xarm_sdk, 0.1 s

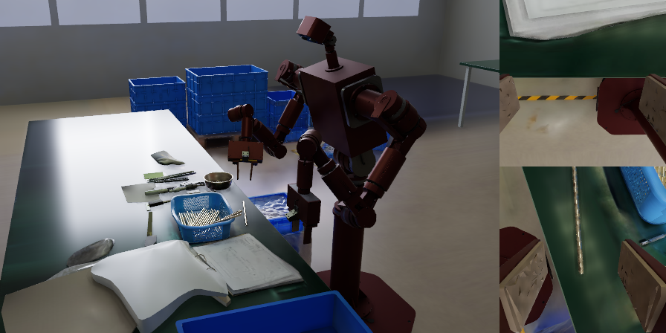R 345 -114 117, 24 53 -81, 94 -34 6, 44. L 342 412 118, 1 -3 -100, 1 -100 3, 74. Camera 969 1680 853, -32 -88 -34, -94 34 0
right.set_servo_cartesian([345.5, -114.3, 117.5, 176.0, -35.2, 72.4])
right.set_gripper_position(509)
left.set_servo_cartesian([342.1, 411.8, 118.5, 178.5, -0.7, 0.7])
left.set_gripper_position(848)

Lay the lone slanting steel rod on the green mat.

right.set_servo_cartesian([342.4, -125.0, 126.5, 175.9, -35.2, 72.5])
right.set_gripper_position(518)
left.set_servo_cartesian([342.0, 411.8, 118.4, 178.5, -0.7, 0.7])
